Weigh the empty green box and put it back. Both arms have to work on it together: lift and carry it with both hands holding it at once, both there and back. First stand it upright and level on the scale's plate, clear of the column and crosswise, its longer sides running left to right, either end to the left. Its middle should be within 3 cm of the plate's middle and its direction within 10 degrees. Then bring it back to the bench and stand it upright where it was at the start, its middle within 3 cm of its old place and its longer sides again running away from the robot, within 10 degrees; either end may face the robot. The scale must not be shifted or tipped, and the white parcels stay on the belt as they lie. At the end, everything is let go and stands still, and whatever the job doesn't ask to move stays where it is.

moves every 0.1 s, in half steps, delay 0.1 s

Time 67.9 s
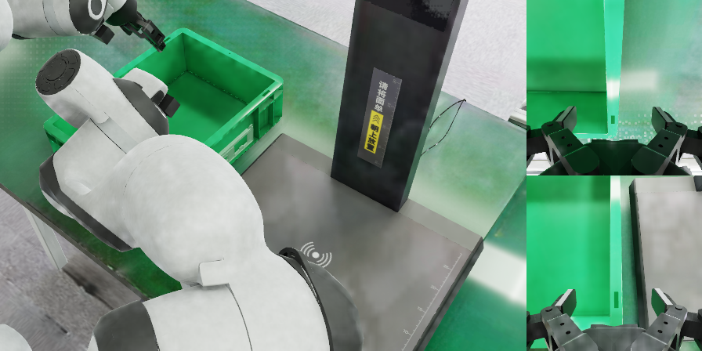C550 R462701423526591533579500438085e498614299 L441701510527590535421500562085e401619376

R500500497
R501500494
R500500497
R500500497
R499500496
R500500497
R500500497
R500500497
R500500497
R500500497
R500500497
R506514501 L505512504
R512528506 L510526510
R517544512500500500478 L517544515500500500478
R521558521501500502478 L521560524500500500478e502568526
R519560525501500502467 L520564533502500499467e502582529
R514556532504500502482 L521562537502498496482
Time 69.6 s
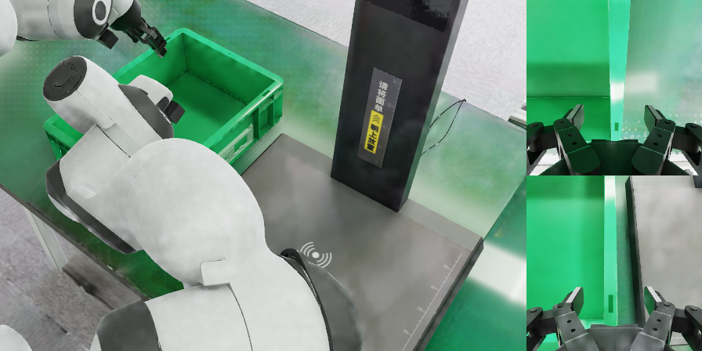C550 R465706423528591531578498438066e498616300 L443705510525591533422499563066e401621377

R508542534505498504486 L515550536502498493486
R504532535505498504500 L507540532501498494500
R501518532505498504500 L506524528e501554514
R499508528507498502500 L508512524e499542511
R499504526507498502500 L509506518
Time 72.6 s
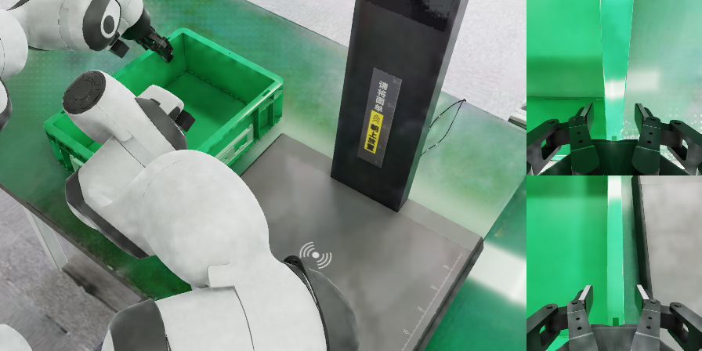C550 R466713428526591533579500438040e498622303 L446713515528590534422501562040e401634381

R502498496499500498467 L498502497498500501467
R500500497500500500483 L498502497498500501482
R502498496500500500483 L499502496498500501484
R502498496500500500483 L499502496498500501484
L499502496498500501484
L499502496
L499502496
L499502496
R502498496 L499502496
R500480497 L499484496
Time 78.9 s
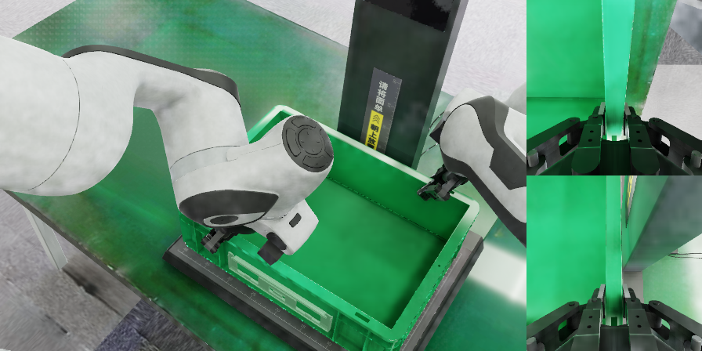C550 R573699407466591524558500581017e571618276 L485698384464590525442500418017e430572310

R499526508 L507530502
R499520508 L507526502
R500516507 L507522502
R500512507 L507518502
R500510507 L507516502
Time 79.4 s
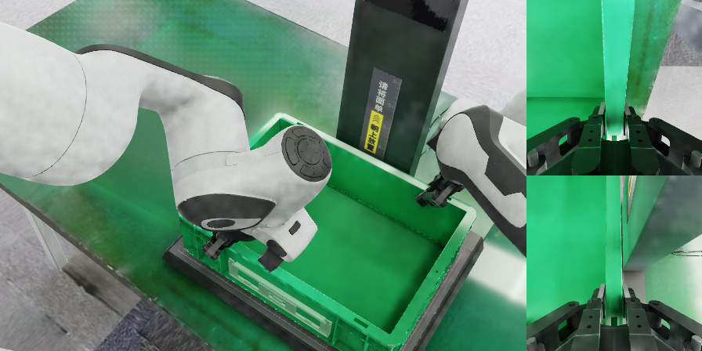C550 R572703407466591523558501581017e572619277 L485702384464590525442500418017e429572315

R500508507 L507514502
R499508508 L507512502
R499506508504502502540 L507510502500504500540
R499504508504502502540 L507508502500504500540
R500502507504502502540 L508506504500504500540
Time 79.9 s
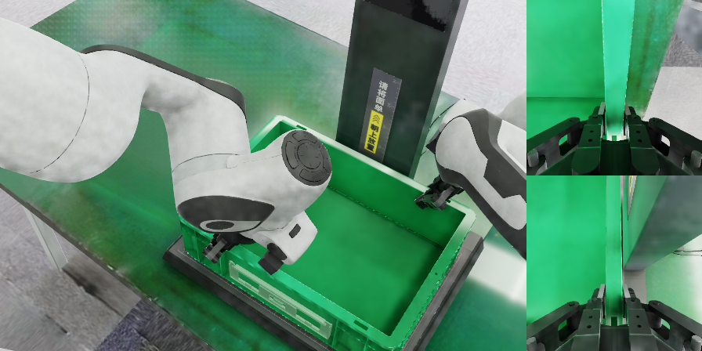C550 R572704407466591524558500582022e572620277 L485704384465590525442500418022e429573317

R502506503501504502533 L501508502501504502533
R508512497498504501521 L492510499500504503521
R510514493497504502508 L489512496500502503510
R510512493 L489510496
R508508494 L490506497
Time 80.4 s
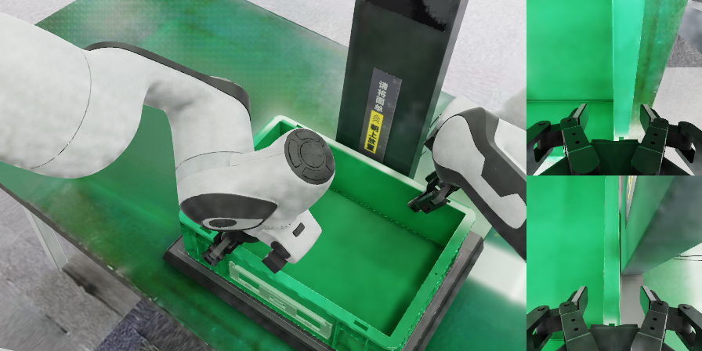C550 R571703408466591525558499582060e572620278 L487704384466590526441500419059e429573319

R505504496 L490504497
L492500499
R499496498 L496498501
R499496498 L497498502
R498496497 L497496502
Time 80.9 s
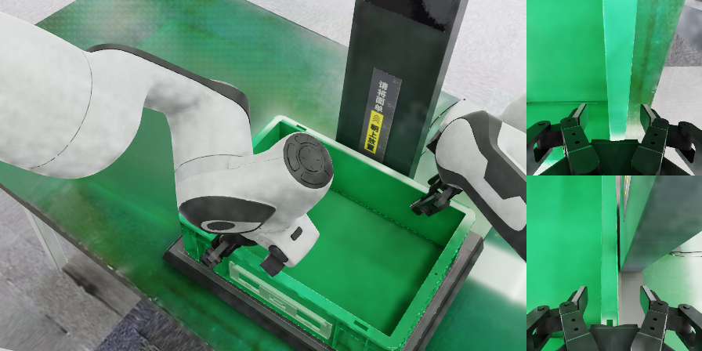C550 R573705408466591525559500581060e572621278 L486705384465590525441499420059e429573319

R498496497 L497496502
R498496497 L498496501
R498496497
R498496497
R498496497
R498496497
R498498497
R499498496
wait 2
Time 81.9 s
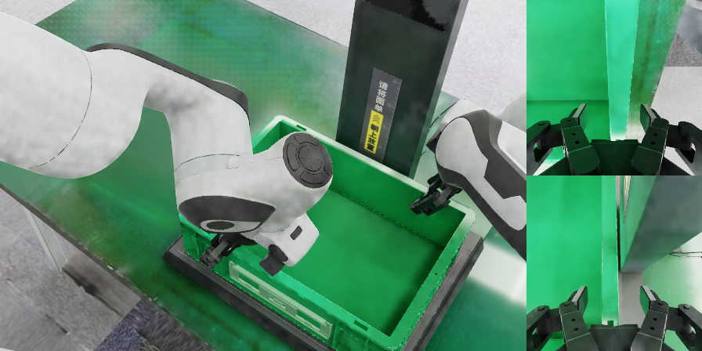C550 R572705408466591525559500581060e572621278 L486705384465590525441500419059e429573319

hold
hold
hold
hold
hold
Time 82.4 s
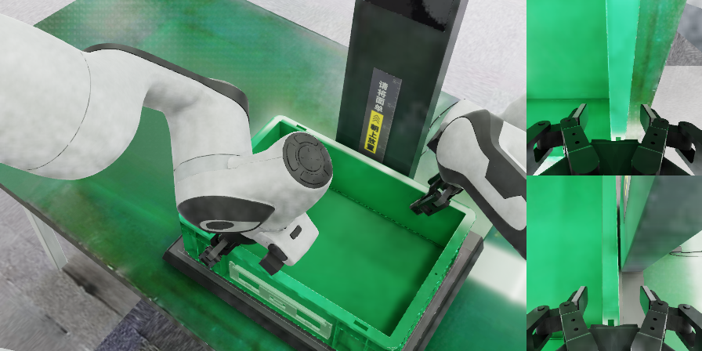C550 R573704408465591525559501581060e572621278 L486704384465590526441500419059e429573319

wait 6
R499502498502500499460 L502500499500500500460
R499502498502500499460 L502500499500500500460
R499502498502500499460 L502500499500500500460
R500502500502500499460 L500500500500500500460
R500502500502500499472 L500500500500500500471
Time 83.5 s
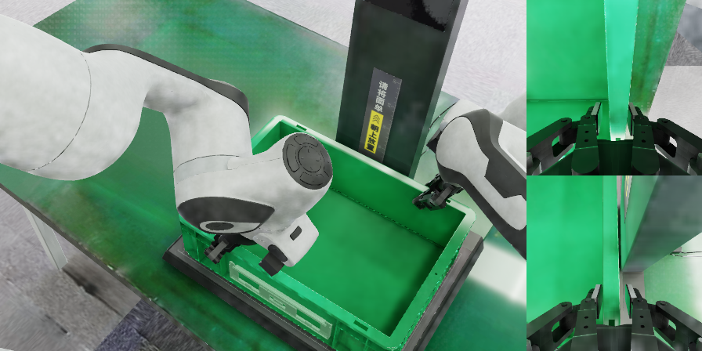C550 R572704408465591524559501581023e572621278 L486704384465590526441500419023e429573318

R503500500502500499482 L502500503500500500483
R502502503502500499484 L502500503500500500484
R502502503502500499484 L502500503500500500484
R502502503502500499484
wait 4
R502484503 L502482503
R502466503 L502466503
R493440490500506500490 L489438509500506500490
R483414478500512500490 L474412515500514500490
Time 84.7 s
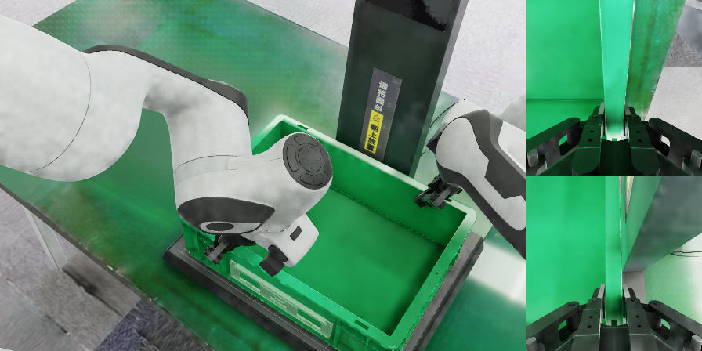C550 R572704407466591525559500581017e572619276 L486704384465590525442500419016e429573316

R450410450500528500490 L432408537501532502490
R419416426502540499490 L397418553504544502490
R389440427502546499490 L372444573507550502490
R369464431499548498490 L362468580504550502490
R372482462496542498490 L373486594501544502490
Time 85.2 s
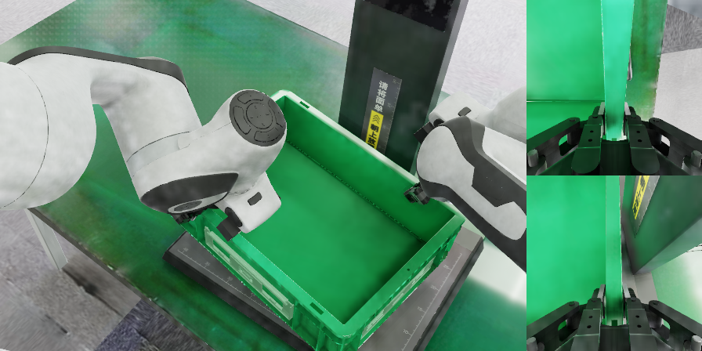C550 R563693400471590533574500567017e569605268 L474692394471590532427501432016e428571300

R381486496496536498490 L387492612501540502490
R395484530496532498490 L405492633501536502490
R404484553498530497490 L418492646501532502490
R413484564498530497490 L429496657500532500490
R419482572499530496490 L439500667497534500490
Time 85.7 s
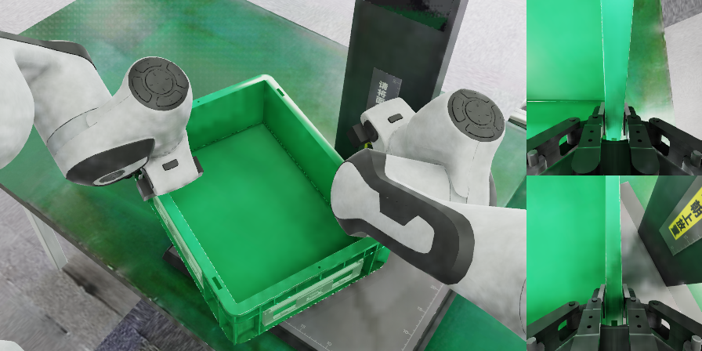C550 R541693400478590537587502549017e557595268 L452691414478590539413500450016e424571304

R421480575499532496490 L450502674499534498490
R423478577499534496490 L453504679499536498490
R419478575500536493490 L459504683499538498490
R415478573500538493490 L461504683499540498490
R408480568501540494490 L467504687500544497490
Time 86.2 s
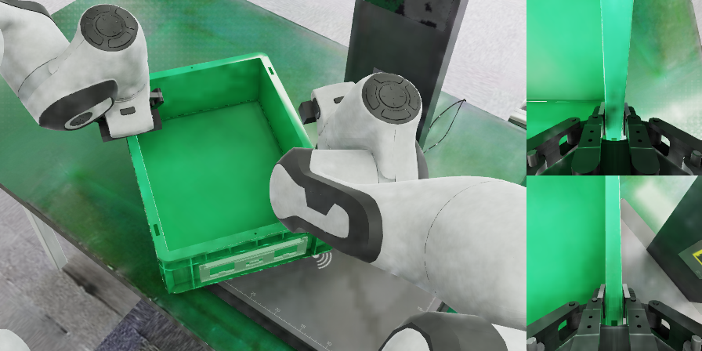C550 R526693410486590540596503529017e545594278 L442690443486590542405499470016e416574326

R404480566501542494490 L471502686500546497490
R398480561501546494490 L479502687500550497490
R394478559500550493490 L485502688500552497490e444586628
R387476553500554493490 L498502685500556497490e443598627
R384476549498556491490 L507504681500558497490
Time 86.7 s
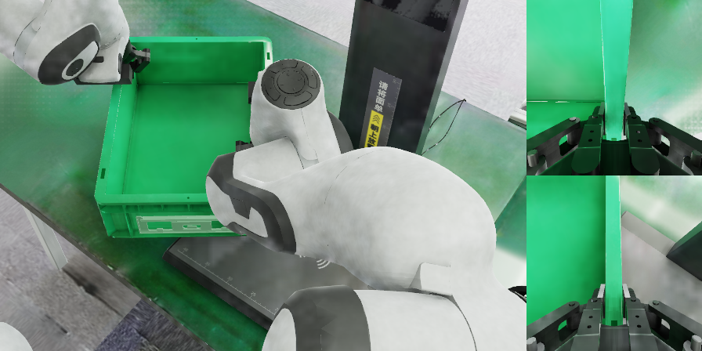C550 R506694418497591542600503500017e529595286 L436691473499590544400499500016e407585348

R384478546500558493490 L518502668499558496490
R384480546500556493490 L522502657499558496490
R390484547501552492490 L526502639499554496490
R397488546501548492490 L528504625501550494490
R408496545501544492490 L530510608502546493490
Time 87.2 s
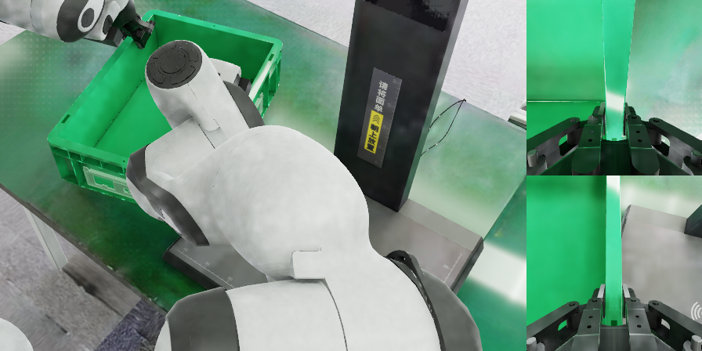C550 R485692421512592538593503464017e513599291 L439691498513591540407498536017e399602366

R416504542501540489490 L532516594502542493490
R428518537501536489490 L534526580502536493490
R436530534501534489490 L533536570504534492490
R453538531503526490490 L527542558504526492490
R463542528503520490490 L520544545504520492490
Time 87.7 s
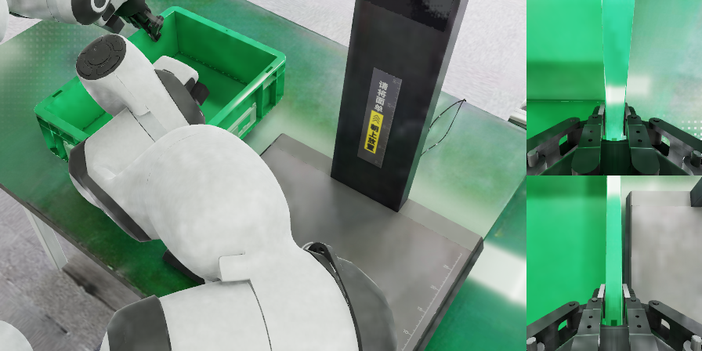C550 R471697424521592534582503443016e502607296 L445697509522591534418499557017e399619376

R475536524501512492490 L511538537504512492490e498576527
R485528519501508492490 L505528529504508495490e492564519
R488512517501506492490 L501510524504504495490
R489498516503504490490 L496498521504502495490
R488490514503502490490 L492488519504500495490
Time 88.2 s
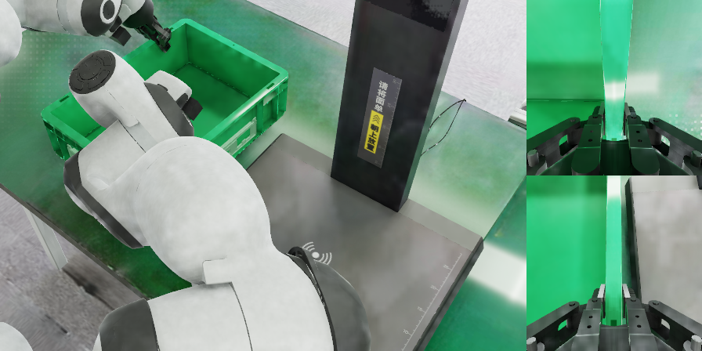C550 R469705425522592532578503438016e499614300 L448706512526591532422500563016e400629380

R487488513503502490490 L491484517
R486488511503502490490 L491484517
R486488511501502492490 L489486516
R486492508501502492490 L491490514
R492494506500502493490 L494494512
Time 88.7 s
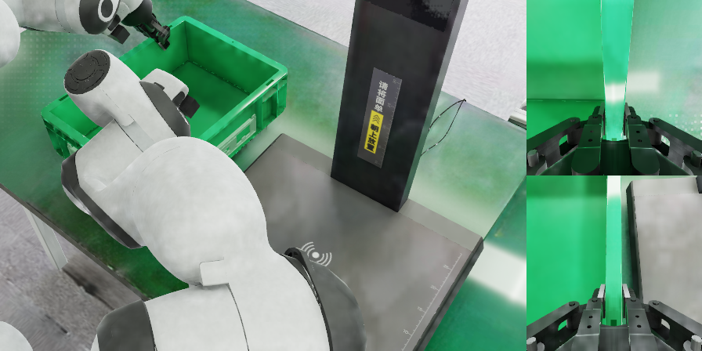C550 R468704427524591533578502438016e498615300 L447704513527591533422501563016e400630380

R497498502 L499496508
L502498506
R504498499 L505498504
R506498498 L504498502
R505498496 L503498500
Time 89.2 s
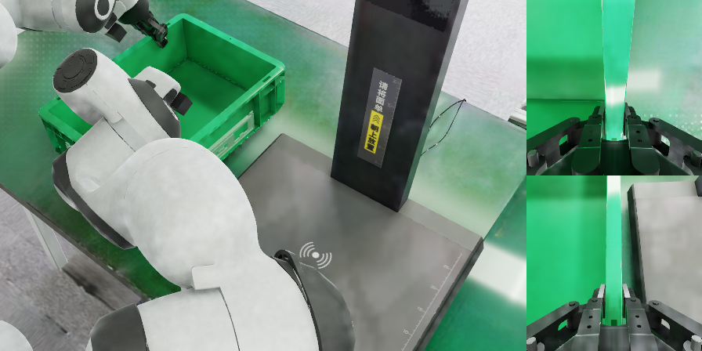C550 R467704428527591533578500437016e496617301 L447704514528590533422502563016e399632380

R503498498
R502498496
R502510496 L501510502
R502524496 L501522502
R502532496 L500532500
R500540497 L498540501
R500538500 L495538504
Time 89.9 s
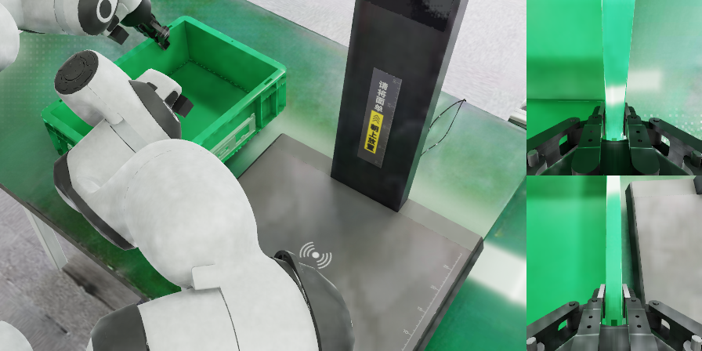C550 R467705427527591532577499436017e496618301 L448706514529590533422502563016e399633380

R498536501 L494532505e491526504
R497528502 L492522506e490524503
R498522504 L492516506
R500518503 L491512504
R497514502 L489510506
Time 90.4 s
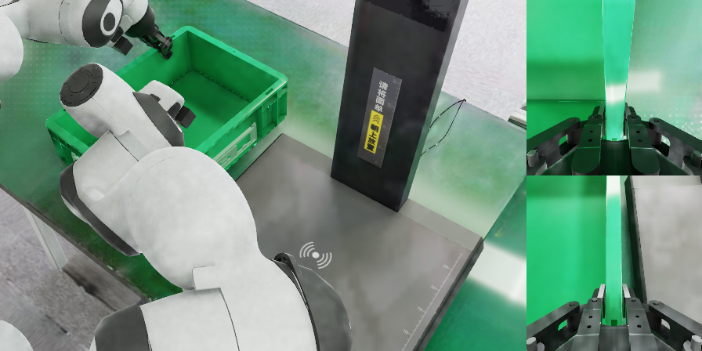C550 R468711427527591531577499436017e496620302 L448712514528590533423501563017e399636381

R497514502 L489508506
R497514502 L490506507
R498514504 L492506506
R497516502 L492508506e486522501
R497516502 L492510506e484524502
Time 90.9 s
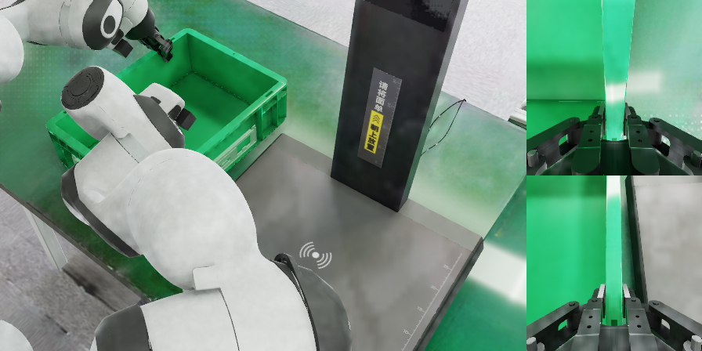C550 R467712427527591531577499436017e496621302 L448713514528590533423501563017e398637381

R497518502 L491512504
R497514502 L489510506
R496514501 L491510504
R496514501 L491510504
R496514501 L491508504
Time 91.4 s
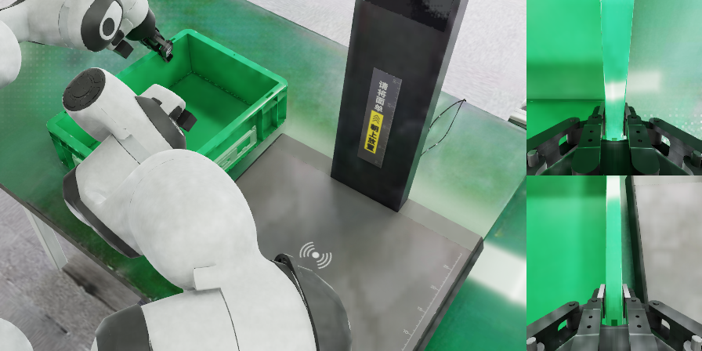C550 R468713427527591532577499436017e496621302 L448714514528590533423500564017e397639381

R496514501 L491508504
R496514501 L491508504
R494512499 L492508503
R494512499 L492508503
R496510498 L493508500
R495510496 L493508500
R495510496 L493508500
R495510496500500503538 L493508500500500500539
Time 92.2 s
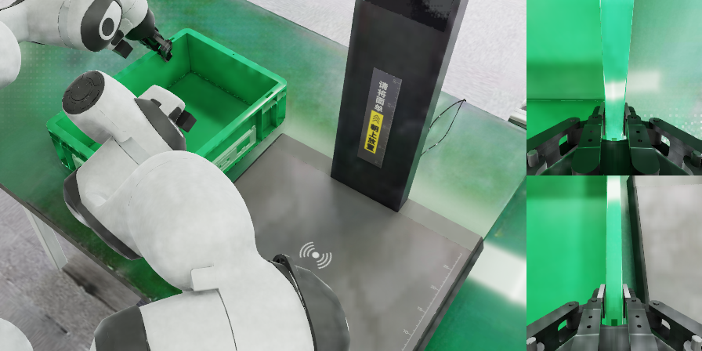C550 R468713427528590533577499437017e496622302 L448714515527590533423500563016e397640381

R495510496500500503538 L493508500500500500539
R495510496500500503538 L493508500500500500539
R497506500500500503529 L498512494498500497529
R504494505502502503516 L506518488495500496517
R509486508 L509516486495500496506
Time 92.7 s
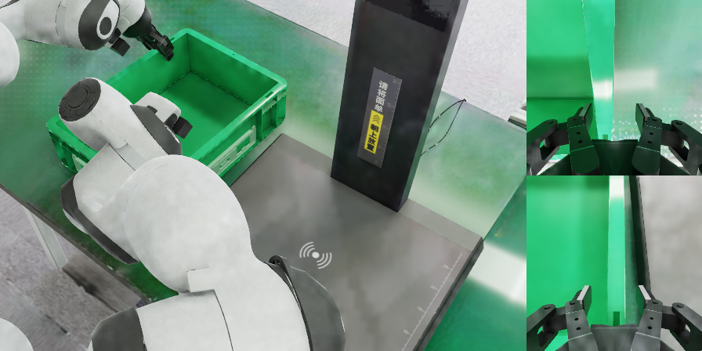C550 R466716426528591532578498438051e495622303 L446713516526590536422498563049e397640381

R509486508 L510510487
R508486504 L507504490
R507488502 L504498492
R502490499 L502496493
R498496497 L500496493
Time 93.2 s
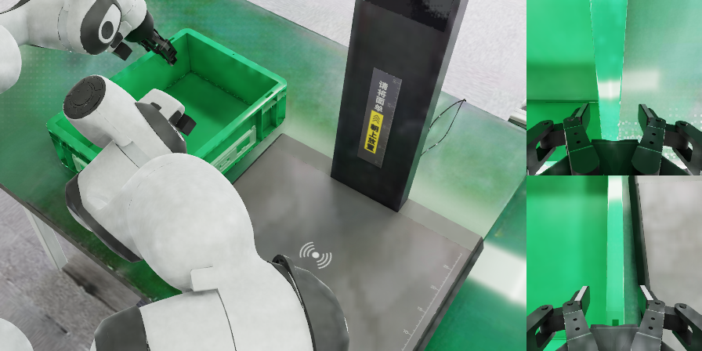C550 R467715428527590533578500437055e496622303 L447715515528590534422500563055e397641382

R496500495 L500498493
R496504495 L498498494
R494492489497500500509 L494486489498500501508
R491478484497500500509 L492472486498500501508
R486456478497500500521 L486448478498500501520
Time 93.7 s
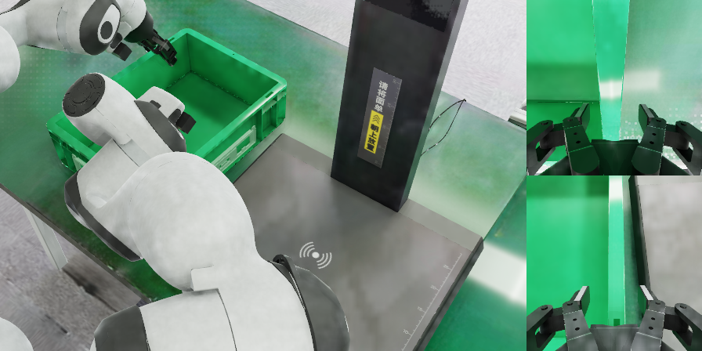C550 R467714428527590533578500437055e496622303 L447715515528590534422501563056e397641381

R484436469497500500513 L478430471500500503513
R486422458496500498521 L472420466498500504521
R488418449496502498509 L468416461498500504510
R497428444496502498508 L469426463497500502508
R505438441494502499500 L472438466e462452474
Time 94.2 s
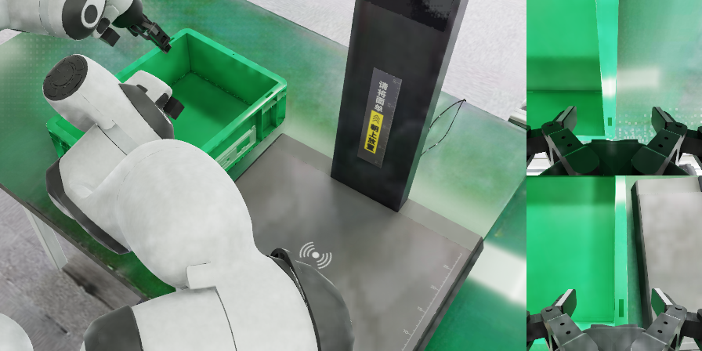C550 R463702425526590535578502438085e496614299 L443702512529589535423500563085e390632378

R511458446493502498500 L478458474
R515472451493502500500 L481472482
R514488462493502500500 L487488490
R511500471494502502500 L494496495
R507504480494502502500 L496498498
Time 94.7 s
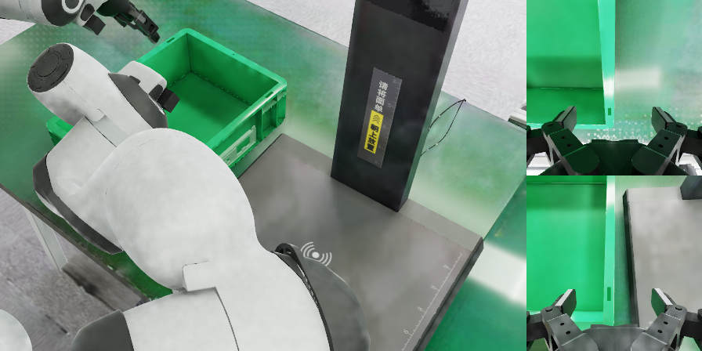C550 R464693419527590535578500438085e497605294 L440695508530589534423502564085e385627375

R503506485494502502500 L497498500
R501504489495502504500 L496496501
R500504490 L494496499
R501502492 L496496501
R500500493 L496498501
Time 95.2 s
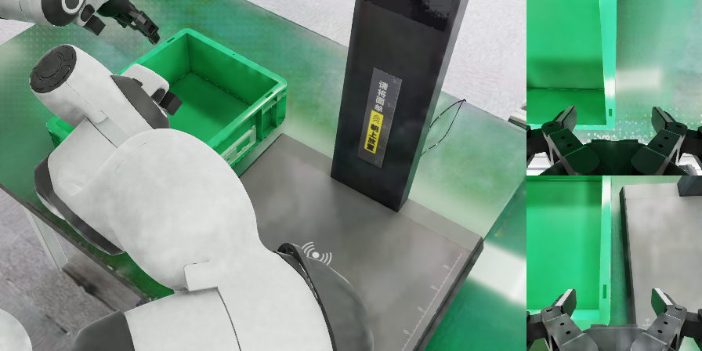C550 R465694418527590534578500437085e497604293 L440695508530589533423502564085e385627375

R501498494 L496500501
R500498497
hold
hold
hold
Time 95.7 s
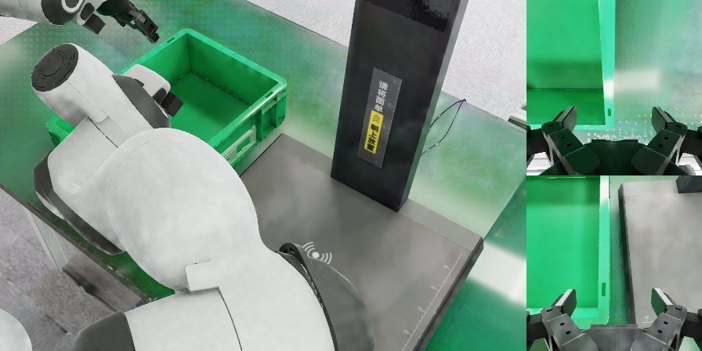C550 R465694417526591533577500436085e498604293 L439694508528590534423501563085e385626375

hold
hold
hold
hold
hold
